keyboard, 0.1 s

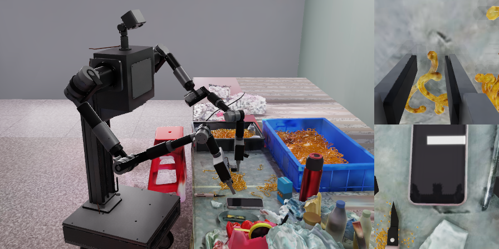R 197 804 1415, 43 90 -1, -2 0 -100, 82. L 266 872 1729, 0 100 1, -11 1 -99, 19. Camera 896, 0 34 94, 100 0 0

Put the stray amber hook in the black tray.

L> d1 f3 w1 x1
